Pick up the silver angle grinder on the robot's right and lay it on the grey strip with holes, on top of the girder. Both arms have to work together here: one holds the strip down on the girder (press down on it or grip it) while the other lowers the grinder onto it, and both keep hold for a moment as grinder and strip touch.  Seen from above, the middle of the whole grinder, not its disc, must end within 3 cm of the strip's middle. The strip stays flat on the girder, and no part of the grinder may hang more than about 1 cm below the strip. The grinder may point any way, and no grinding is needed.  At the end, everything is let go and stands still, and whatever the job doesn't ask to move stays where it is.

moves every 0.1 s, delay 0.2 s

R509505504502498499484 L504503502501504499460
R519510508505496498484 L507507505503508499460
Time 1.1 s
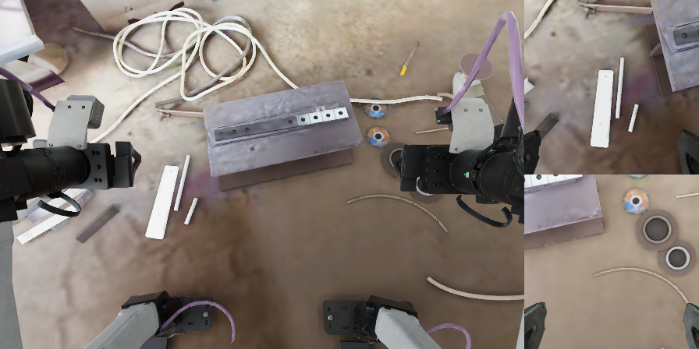C572 R565611292498590544600503499090 L430609296503588547600499495090

R529516513506494498492 L512511507504511498460
R533517517508493498500 L515509508505512498460
R533515522509491498500 L517506510507512498460
R533516524509490498500 L519504511508512498478
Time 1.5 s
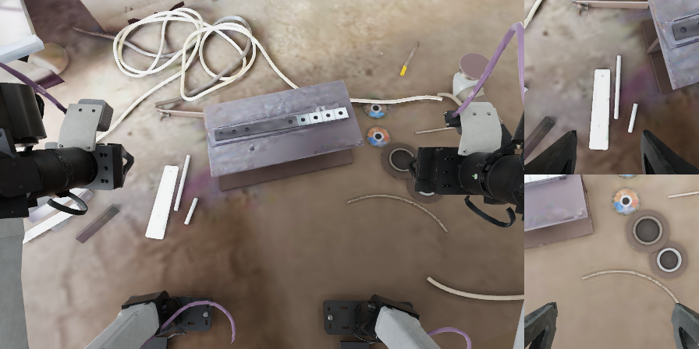C572 R572615294500589545600501498075 L432613297506589546599498490032

R533517525509489498500 L519505511508512498500
R533517524509489498500 L519505511508512498500
R533516524509490498500 L518505511508511498500
R533516524509490498500 L518504511508511497500
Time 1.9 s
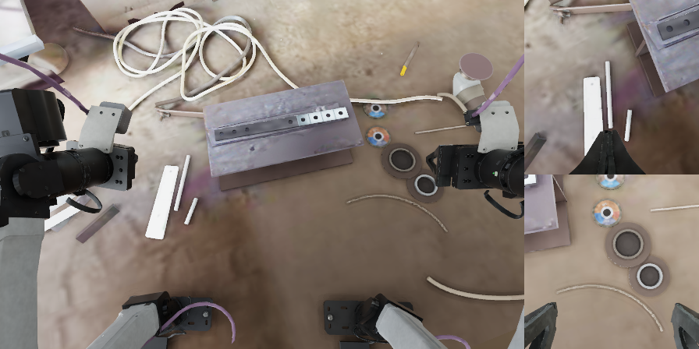C572 R584622299499586550600500503075 L436618300512587548598497480000

R532517523509490499500 L518504511508511497500
R533517522509490499500 L519504511508512497500
R533518522509491499500 L520504511508512498500
R533517522509491498500 L520504511508512498500
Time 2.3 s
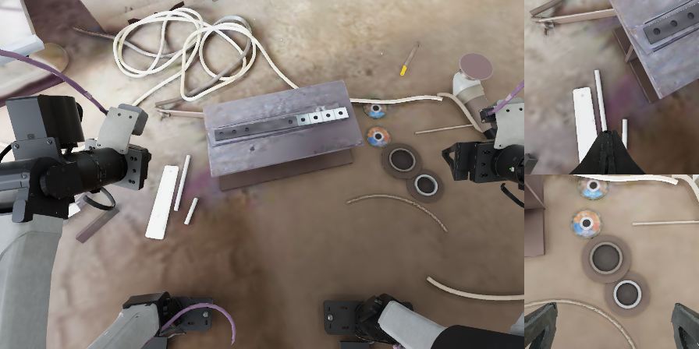C572 R597628305497583555600498508075 L440623303518585549596497471000

R533514523510491498500 L519504511508512497500
R535512524510491498500 L518505511508512497500
R537509524511491497500 L519506512507512497500
R537508525511491497500 L520506512507512497500
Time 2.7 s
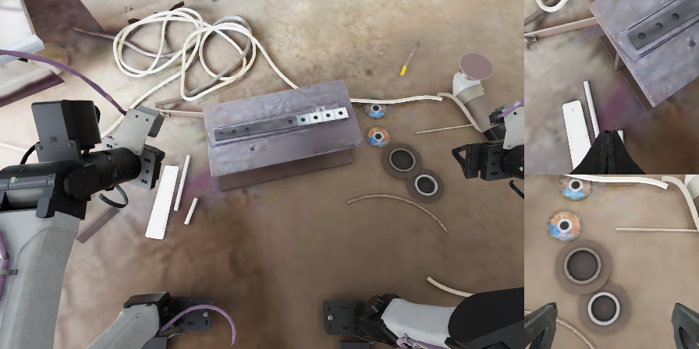C572 R608637310494581558599497514075 L445627305524583551592497462000

R536508524511491497500 L520507513506512497500
R536509523511492497500 L519509512506512497500
R535510522510492497500 L519510512506512497500
R535511522510492498500 L520510512506512497500
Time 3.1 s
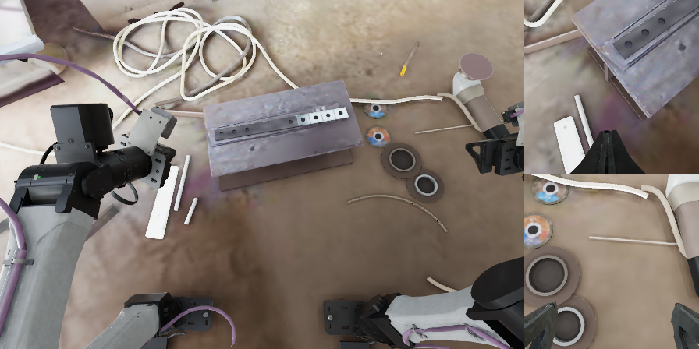C572 R620643316493577563598494519075 L449631308530580552588497453000

R536511522510492498500 L520509512506512497500
R536513521510492499500 L520509512506512497500
R535513520509492499500 L520509512506512497500
R531513518508492499500 L519508511506512497500
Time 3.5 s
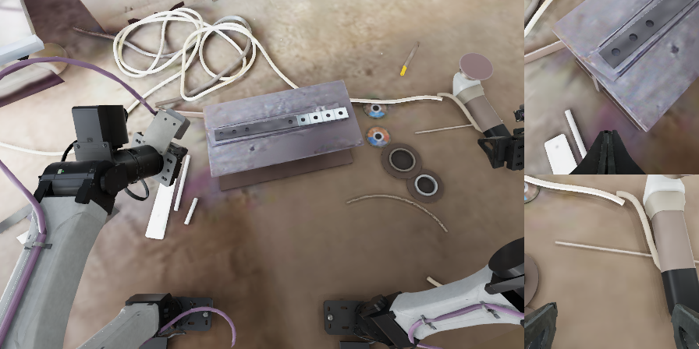C572 R633649322491573568597490523075 L454635311536578551583498445000

R520508514507493500500 L516504509505510497500
R514507510506494501500 L514503507505509497500
R511505509505495502500 L513502506504508497500
R512506508505495503500 L513503505503508497500
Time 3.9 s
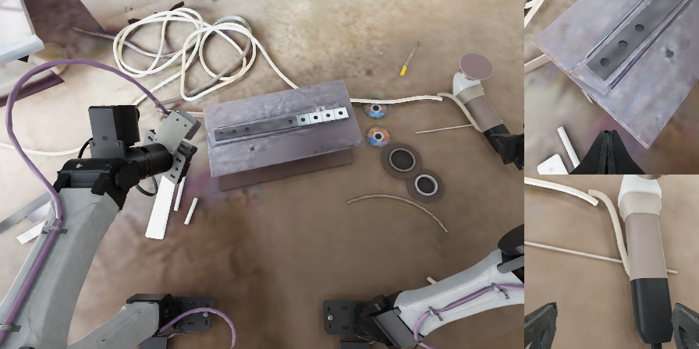C572 R643654328490569571595485527075 L457639314541576550578498438000

R510508506504496504500 L512503504503507497500
R507509504503496504500 L511503503503506497500
R504508502502497504500 L510502502502506498500
R502506502502497504500 L509501502502506498500
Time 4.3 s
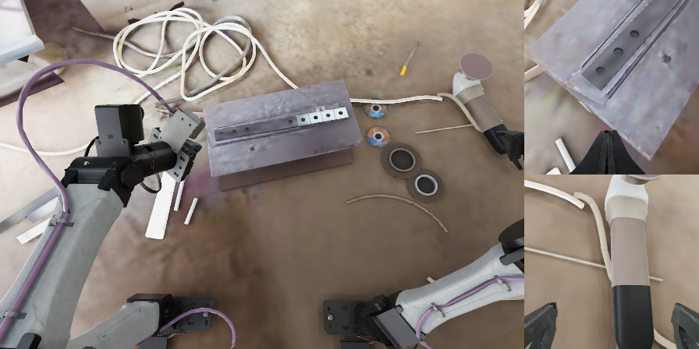C572 R649656331490567574594482529075 L459641315544575550576499435000

R502506502502497504500 L509501502502505498500
R503506502502497505500 L509500502502505498500
R503507502502497505500 L509501502502505497500
R500507500502497505500 L508501501501505497500
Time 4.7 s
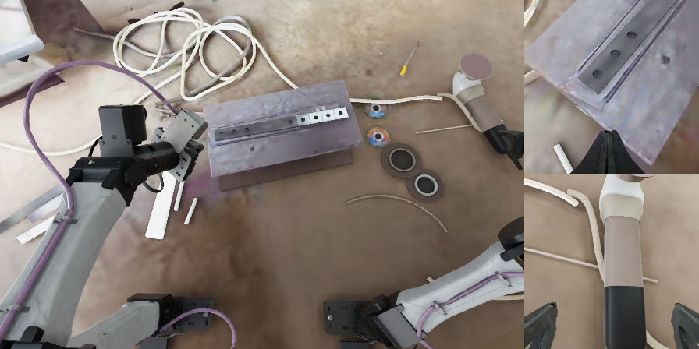C572 R651657332489566574593481530075 L461642316545574550574500433000

R496506498501498505500 L507501500500504498500
R495504498501498505500 L506500499500503498500
R495503498501498505500 L505499499501503498500
R495503498501498505500 L505498499501503498500
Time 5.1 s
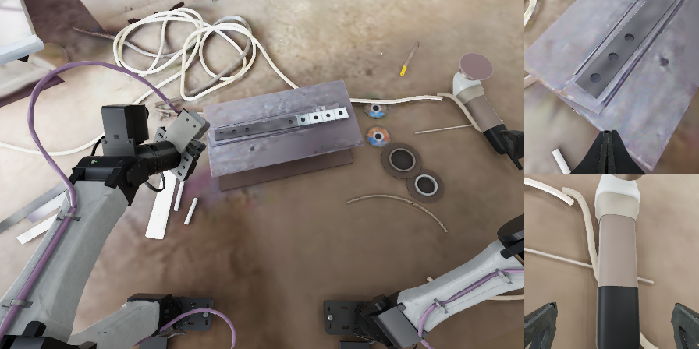C572 R653658333488565575593481531075 L461642317547573550573500432000

R495503499501498505500 L505499499501503498500
R497503499501499504500 L505499499
R498503499 L504499500
R498501499 L502500499
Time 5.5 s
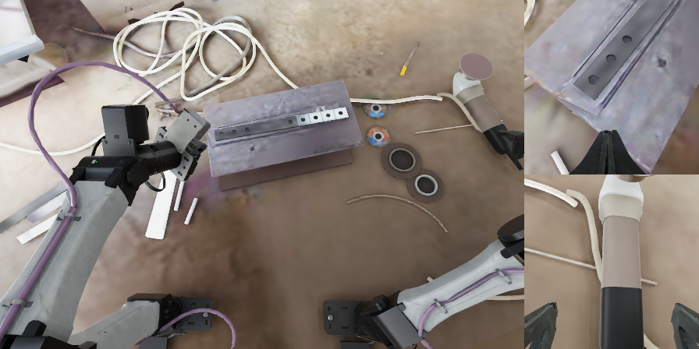C572 R652658332486565575593483532075 L462642316548573549572500431000

R499501500
hold
hold
hold
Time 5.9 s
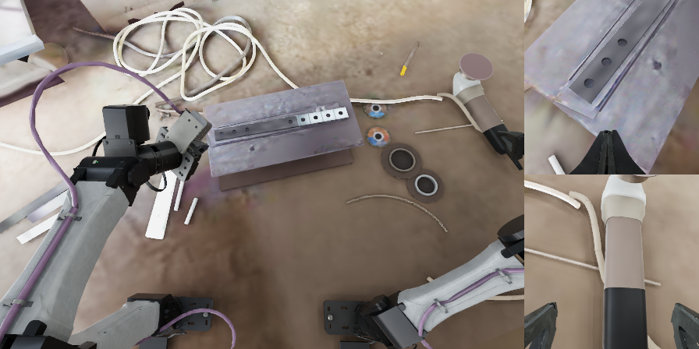C572 R652658332485564576593484532075 L463642316549572549571499430000

R501511511 L505503509
R502520523500500498500 L511506516
R503522526 L512506518
R503527529500500497500 L513502524
R503527531501500495500 L512496530503496500500
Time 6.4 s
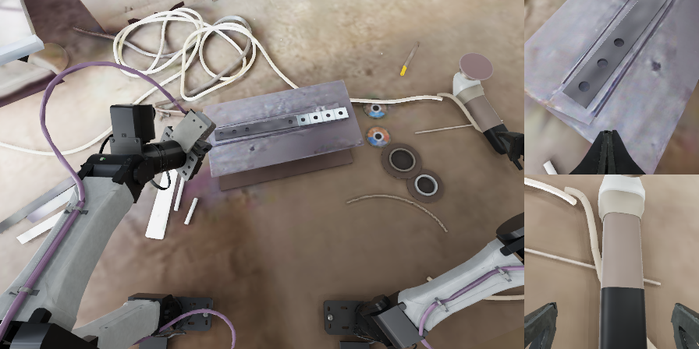C572 R653662334484564576593485532075 L465645317551573546569498428000

R506521527501501494500 L510494529503496500500
R507520521501502494500 L511500529503496501500
R509518517500503495500 L512505530502496501500
R510513514501503495500 L510509527502496501500
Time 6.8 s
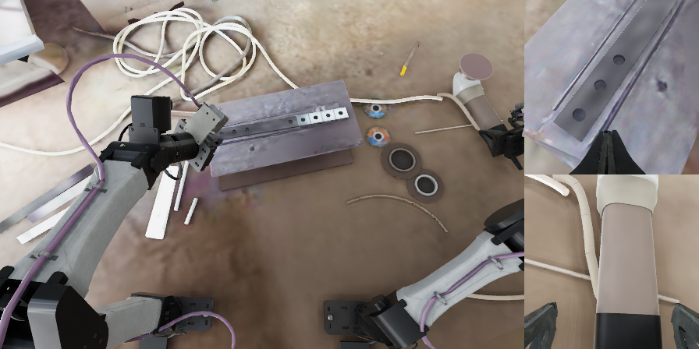C572 R652673341482563575593485534075 L470648323551573545568497427000

R508510513500502495500 L506511523502496500500
R505504510500501495500 L500508516503495500500
R504499510500501495500 L499506513503495500500
R503496509500501495500 L496513503498495502500
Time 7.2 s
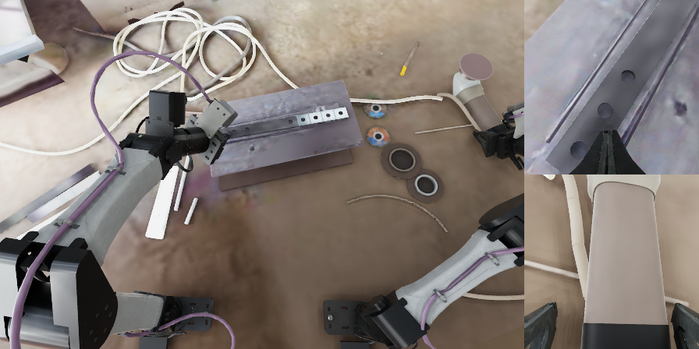C572 R653678343484563576593485533075 L474653328551573545568497427000

R503496508500501495500 L493523495493495504500
R503497508500501496500 L490529489489495505500
R503497507500501496500 L487538483484494507500
R503497507500501497460 L487538483484494507500
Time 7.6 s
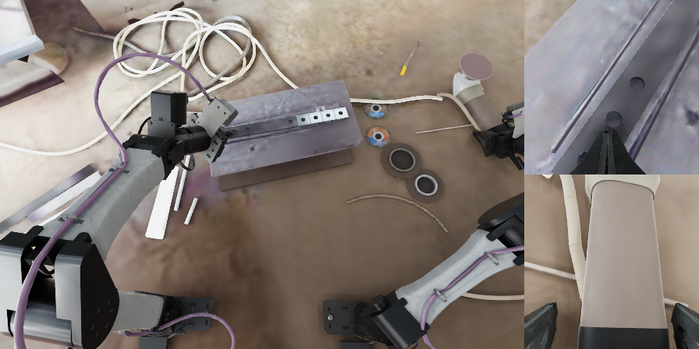C572 R654678343484563576593484533075 L474653330551572547569499428000

R502499504500501498460 L488537483485494506500
R502501501500501499460 L488537484485494506500
R501501501500501499460 L488537484485494506500
R501501501500501499460 L488537483485495506500
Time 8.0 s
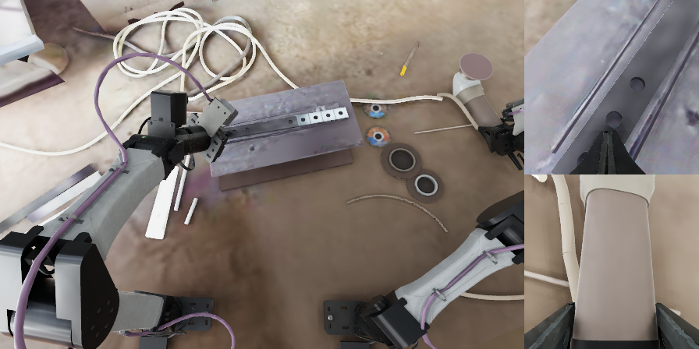C572 R654677345486563576593482533050 L474653330551572548569499428000

R501501501500501499460 L488537483485495506500
L488537483485495506500
L488537483485495506500
R501486504503499498490 L488537483485495506500
R501474507507498497490 L488537483485495506500
R501468509508498496490 L488537483485495506500
R501461511510497495490 L488537483485495506500
R501454512512496495490 L489537483485495506500
R501449513513496494490 L489537483485495506500
R501446514514495494490 L488537483485495506500
R501442515515495494490 L488537483485495506500
R501440516516495493490 L488537483485495506500
R501437516516494493490 L488537483485495506500
R501437516516494493490 L488537483485495506500
R501438516516494493490 L488537483485495506500
R501437516516494493490 L488537483485495506500
R501437516516494493490 L488537483485495506500
R500437516516494494490 L489537483485495506500
R499435515515495496490 L489537483485495506500
R498435515514495497490 L488537483485495506500
R497436514514495498490 L488537483485495506500
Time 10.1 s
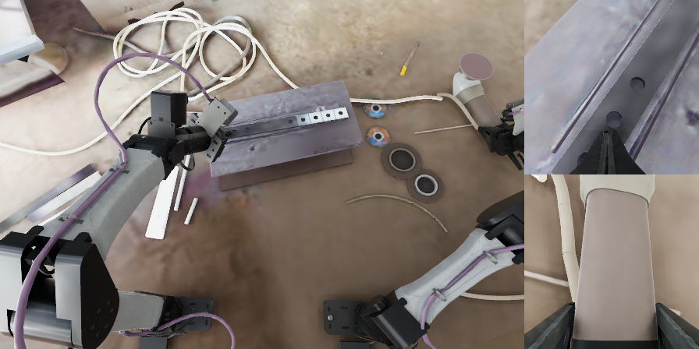C572 R654677345486563576593482533050 L474653330551572548569499428000

R497436513514494499490 L488537483485495506500
R497437513515494500490 L488537483485495506500
R497438513516493499490 L488537483485495506500
R498441512516493498490 L488537483485495506500
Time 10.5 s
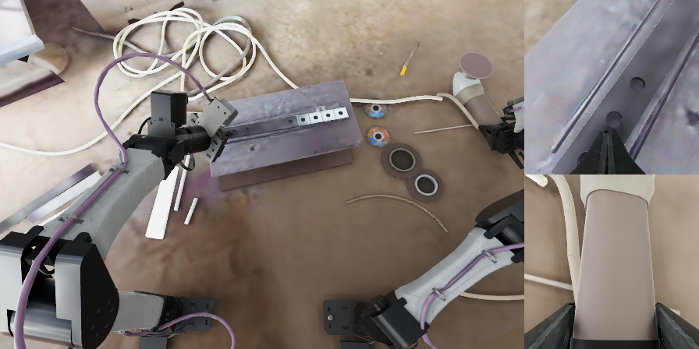C572 R653676345486566574594484532050 L474653330551572548569499428000

R499442512517493498490 L489537483485495506500
R499442512517493497490 L489537483485495506500
R499442512518493497490 L488537483485495506500
R499442512518493497490 L488537483485495506500
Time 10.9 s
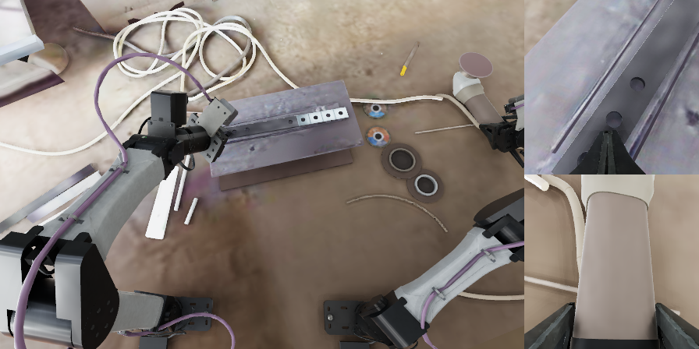C572 R653675345486567573594486531050 L474653330551572548569499428000

R498443513518492497490 L488537483485495506500
R496444514517492497490 L488537483485495506500
R496445514517492497490 L488537483485495506500
R496447515518492497490 L488537483485495506500
R497450516518492497490 L488537483485495506500
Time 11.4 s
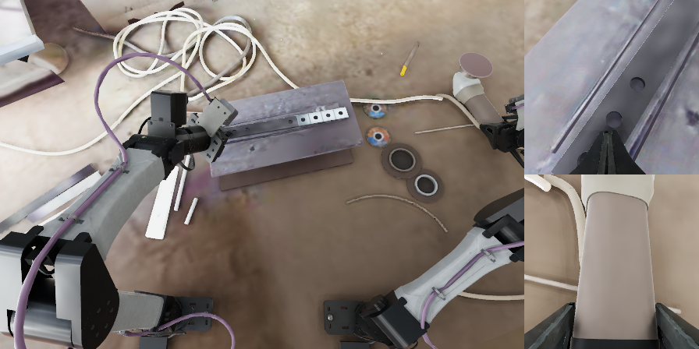C572 R653674345485567572594487531050 L474653330551572548569499428000

R496452515517492497490 L488537483485495506500
R495454514517492498490 L489537483485495506500
R494459513516492499490 L489537483485495506500
R491464510514492501490 L488537483485495506500
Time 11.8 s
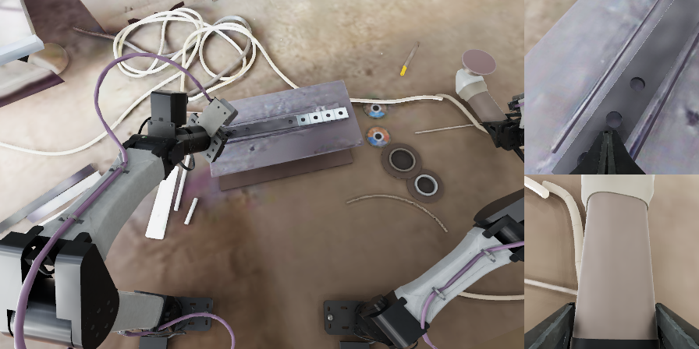C572 R654672346487566574594484531050 L474653330551572548569499428000

R489466509513492502490 L488537483485495506500
R488466509513492503490 L488537483485495506500
R487466509513492503490 L488537483485495506500
R487466510513492503490 L488537483485495506500
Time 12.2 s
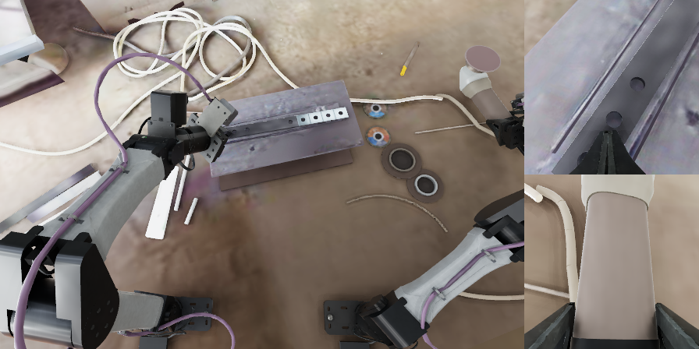C572 R655671346488565575593481531050 L474653330551572548569499428000

R487466510513492503490 L488537483485495506500
R486466510513492503490 L489537483485495506500
R483458509513491503490 L488537483485495506500
R481449508513490503490 L488537483485495506500
R475439505513487503490 L488537483485495506500
R469430502513484503490 L489537483485495506500
R470433503514485503490 L488537483485495506500
R461432500514481504490 L488537483485495506500
R452433494513478506490 L488537483485495506500
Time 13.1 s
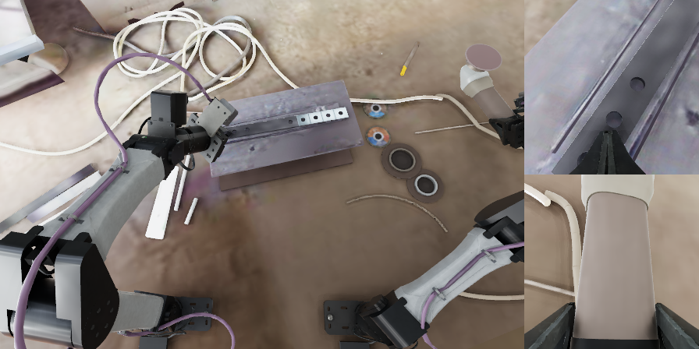C572 R654666346487565575592480534050 L474653330551572548569499428000

R456437494511481506490 L488537483485495506500
R448438493513479507490 L488537483485495506500
R441442490513477509490 L488537483485495506500
R445449490510480511490 L489537483485495506500
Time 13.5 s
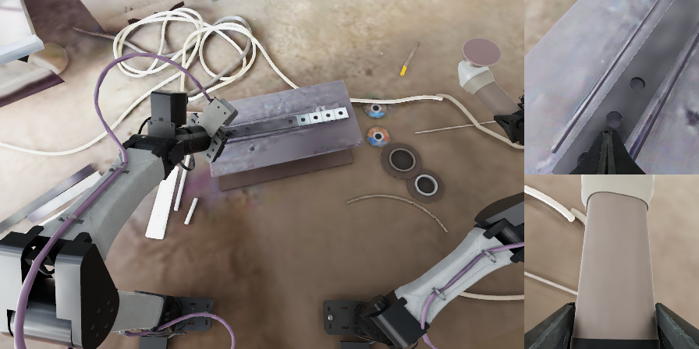C572 R650658344481564574586475544050 L474653330551572548569499428000

R447449490509482512490 L488537483485495506500
R442439490510482513490 L488537483485495506500
R449440495512485513490 L488537483485495506500
R452445496511488515490 L488537483485495506500
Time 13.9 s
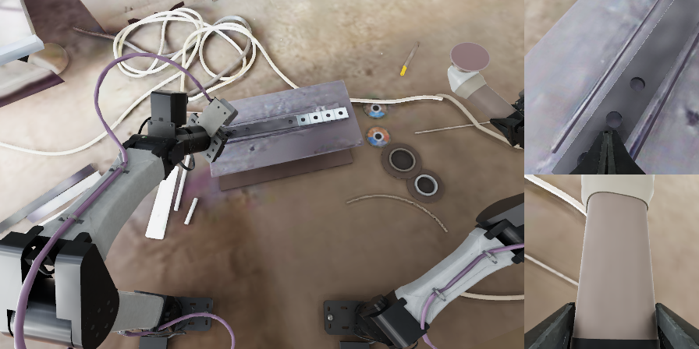C572 R645656341474565571580473554050 L474653330551572548569499428000

R443440494511486516490 L488537483485495506500
R444441495510487517490 L488537483485495506500
R445443495510488518490 L488537483485495506500
R448444496510489519490 L489537483485495506500
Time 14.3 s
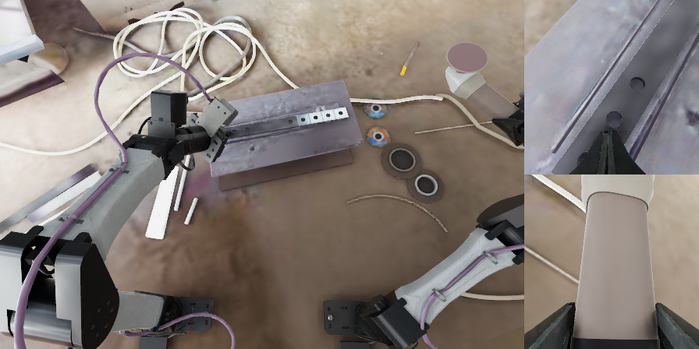C572 R644654340473566571577470557050 L474653330551572548569499428000

R451445497510490519490 L489537483485495506500
R443437497510489519490 L488537483485495506500
R444440498510490520490 L488537483485495506500
R447446499510491520490 L488537483485495506500
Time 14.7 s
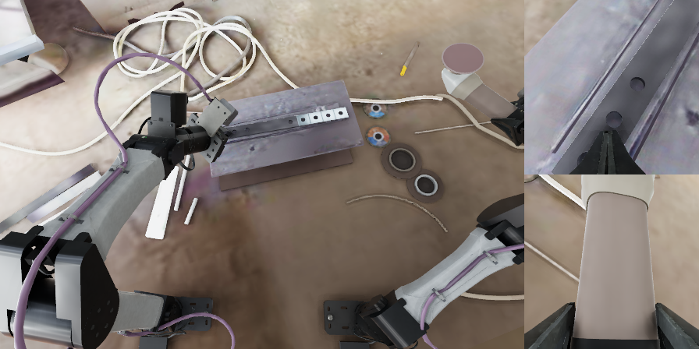C572 R641651339471566569574469560050 L474653330551572548569499428000

R440443499510490521490 L488537483485495506500
R445451498509490521490 L488537483485495506500
R440450503509490521490 L488537483485495506500
R433455508508490522490 L488537483485495506500
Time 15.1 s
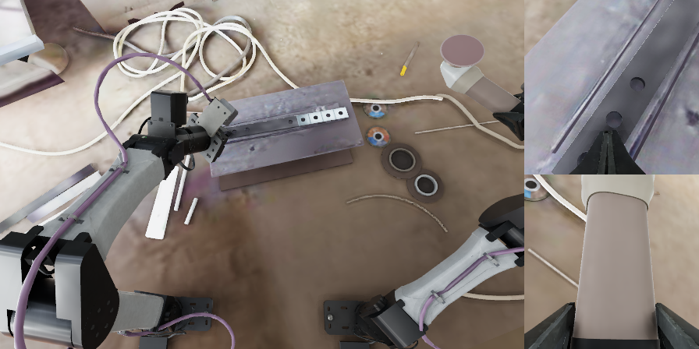C572 R636643339470566569572468562050 L474653330551572548569499428000

R426469513505490525490 L488537483485495506500
R422486518503489527490 L488537483485495506500
R431502520501490527490 L489537483485495506500
R437514521500490526490 L488537483485495506500
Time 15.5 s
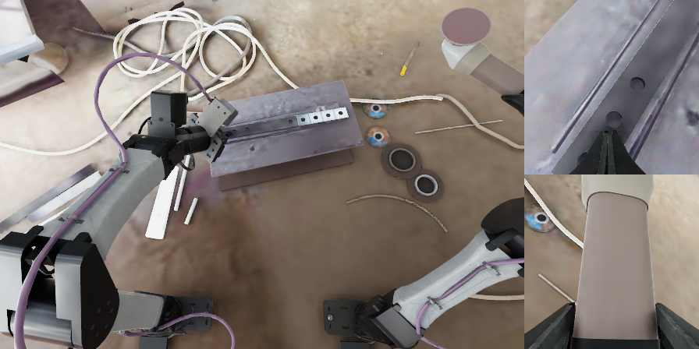C572 R628626339472563572568460561050 L474653330551572548569499428000

R442519520499492525490 L488537483485495506500
R444519520499493523490 L488537483485495506500
R444515517499493521490 L489537483485495506500
R444509516501493518490 L488537483485495506500
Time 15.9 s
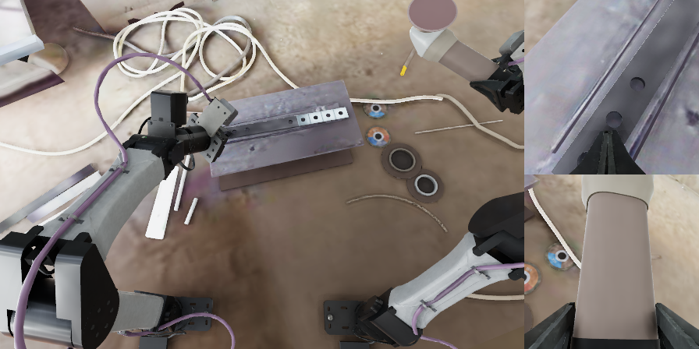C572 R609623346462561570566465566050 L474653330551572548569499428000

R441506516502493516490 L488537483485495506500
R452506513501493514490 L488537483485495506500
R452508511501493513490 L488537483485495506500
R454512511500494512490 L488537483485495506500
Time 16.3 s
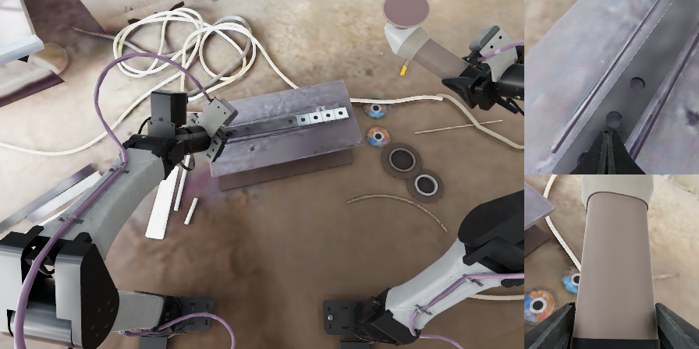C572 R595623349457559569566469568050 L474653330551572548569499428000

R450518509499494512490 L488537483485495506500
R462519507498496512490 L489537483485495506500
R460519508499495510490 L489537483485495506500
R458518507499496508490 L488537483485495506500
